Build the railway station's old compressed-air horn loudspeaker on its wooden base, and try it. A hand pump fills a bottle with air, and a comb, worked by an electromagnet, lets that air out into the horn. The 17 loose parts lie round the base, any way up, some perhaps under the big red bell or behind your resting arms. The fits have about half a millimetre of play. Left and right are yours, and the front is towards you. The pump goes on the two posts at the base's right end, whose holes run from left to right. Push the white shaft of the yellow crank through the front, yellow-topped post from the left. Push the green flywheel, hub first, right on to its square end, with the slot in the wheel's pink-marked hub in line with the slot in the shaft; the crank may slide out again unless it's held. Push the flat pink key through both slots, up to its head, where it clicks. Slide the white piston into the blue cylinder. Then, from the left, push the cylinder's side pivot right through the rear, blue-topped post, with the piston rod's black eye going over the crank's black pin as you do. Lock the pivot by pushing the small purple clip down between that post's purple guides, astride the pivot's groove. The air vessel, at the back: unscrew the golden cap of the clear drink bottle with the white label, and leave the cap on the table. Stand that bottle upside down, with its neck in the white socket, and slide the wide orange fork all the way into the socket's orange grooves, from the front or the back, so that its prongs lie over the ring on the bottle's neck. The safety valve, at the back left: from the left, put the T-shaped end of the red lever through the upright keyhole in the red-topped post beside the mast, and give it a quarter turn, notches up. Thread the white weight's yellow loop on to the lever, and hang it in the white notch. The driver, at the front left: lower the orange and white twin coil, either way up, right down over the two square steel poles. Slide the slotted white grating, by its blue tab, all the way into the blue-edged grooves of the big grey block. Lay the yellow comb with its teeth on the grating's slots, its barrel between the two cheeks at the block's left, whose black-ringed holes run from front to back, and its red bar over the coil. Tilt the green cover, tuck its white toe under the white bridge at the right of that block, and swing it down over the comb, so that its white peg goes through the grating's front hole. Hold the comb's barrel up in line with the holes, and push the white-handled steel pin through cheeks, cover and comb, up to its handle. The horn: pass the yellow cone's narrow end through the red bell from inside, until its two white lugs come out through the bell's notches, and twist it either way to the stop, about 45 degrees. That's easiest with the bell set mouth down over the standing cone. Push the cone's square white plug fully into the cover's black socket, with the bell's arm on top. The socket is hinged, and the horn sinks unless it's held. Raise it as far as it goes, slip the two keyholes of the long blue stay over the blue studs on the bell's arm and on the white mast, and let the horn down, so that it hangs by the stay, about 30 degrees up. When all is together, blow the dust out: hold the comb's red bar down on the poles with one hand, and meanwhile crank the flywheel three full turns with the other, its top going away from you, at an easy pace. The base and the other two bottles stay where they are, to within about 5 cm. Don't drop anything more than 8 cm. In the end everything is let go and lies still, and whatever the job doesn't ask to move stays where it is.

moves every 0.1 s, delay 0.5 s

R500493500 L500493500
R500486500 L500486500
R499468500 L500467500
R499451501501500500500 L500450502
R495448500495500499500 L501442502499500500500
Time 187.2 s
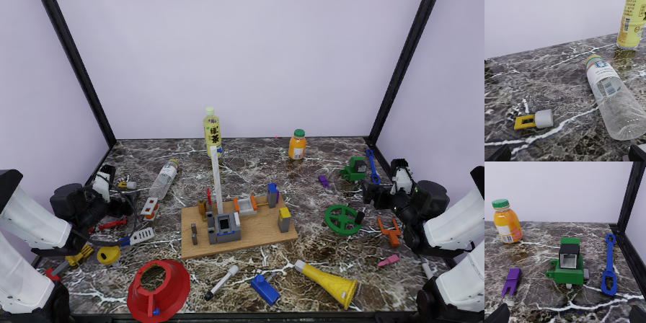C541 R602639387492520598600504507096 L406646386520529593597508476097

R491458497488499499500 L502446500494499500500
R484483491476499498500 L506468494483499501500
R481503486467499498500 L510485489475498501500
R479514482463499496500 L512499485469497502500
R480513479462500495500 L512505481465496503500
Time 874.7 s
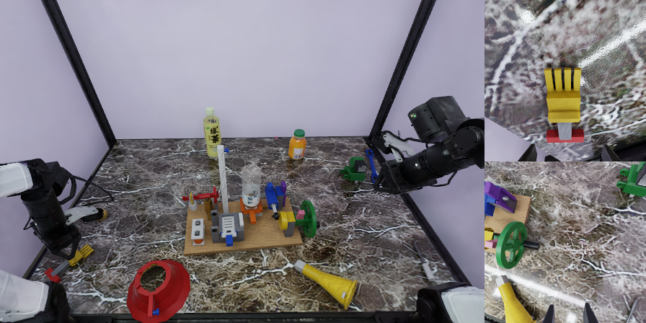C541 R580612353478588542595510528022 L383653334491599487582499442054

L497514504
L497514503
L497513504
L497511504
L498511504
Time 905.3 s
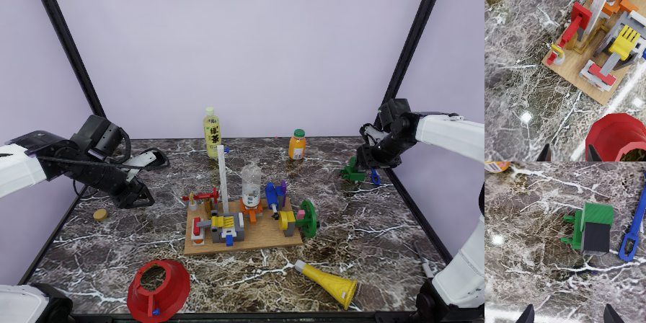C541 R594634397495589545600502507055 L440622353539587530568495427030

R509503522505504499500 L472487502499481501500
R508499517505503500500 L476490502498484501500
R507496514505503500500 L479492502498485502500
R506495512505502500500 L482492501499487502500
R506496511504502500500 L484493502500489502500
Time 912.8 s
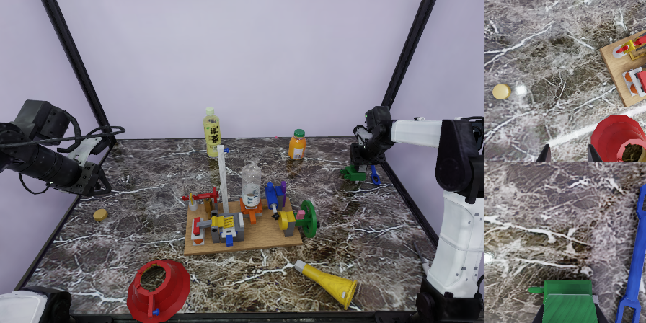C541 R601648419502587549600499498035 L416612353521588542595491471030

R497460482493496505490
R478473472493496507490
R460484463494496508490
R452482462498496508490
R445472463502497509490
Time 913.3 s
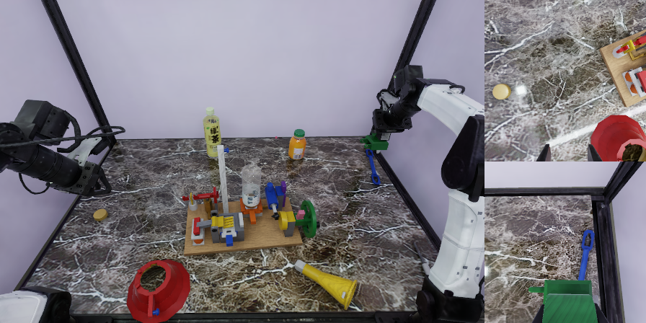C541 R614618427506582557600496494035 L416612353521588542595491471030

R457465475506498507490
R461463480509500508490
R462470479508500508490
R456476475507500508490
R462473482507500507490
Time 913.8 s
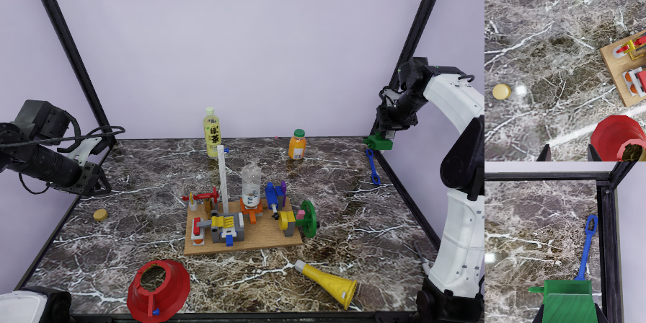C541 R610616418502588548600500497035 L416612353521588542595491471030

R461469483509500507490
R463469483509501507490
R460473477508502508490
R467474481507501507490
R465472482508501507490
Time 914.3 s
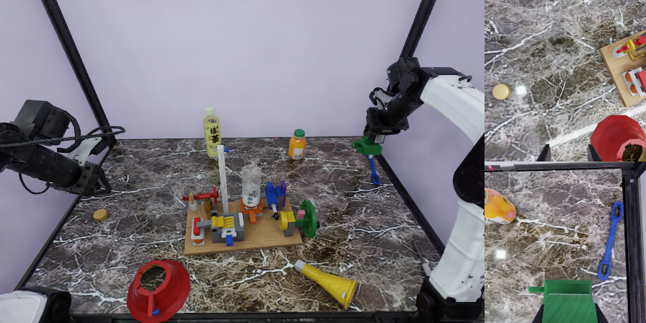C541 R596612409496587549600505500035 L416612353521588542595491471030

R466473482508502507490
R461475477507502507490
R467475481507502506490
R468473481507502507490
R469474481508504507490
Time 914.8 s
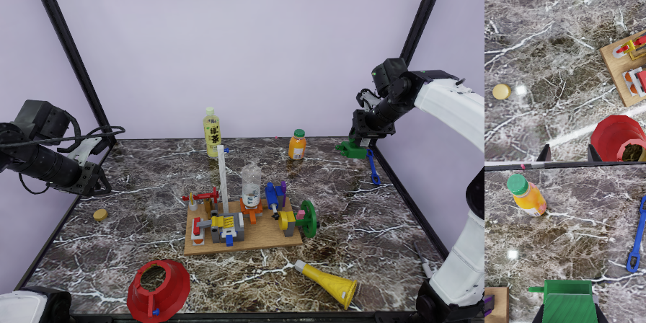C541 R582609402490585552599511502035 L416612353521588542595491471030

R464476477507503507490
R469477481507502506490
R469475482507503507490
R470476482507504508490
R465476478507504508490
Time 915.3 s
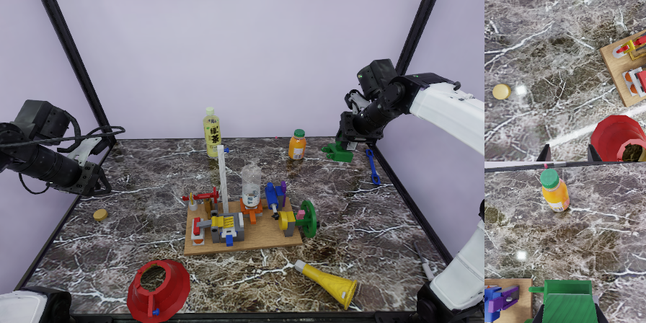C541 R570606395485583554599515503035 L416612353521588542595491471030

R470477481506502507490
R471475481507503508490
R472476481507504508490
R466476478507504508490
R471476481506503508490
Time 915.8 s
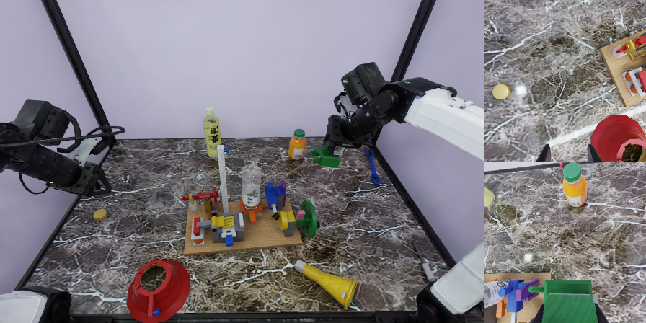C541 R558605387482581556598519504035 L416612353521588542595491471030

R472476482506504508490
R472475482506505508490
R467474479507504509490
R471474482507503508490
R472473484507504509490
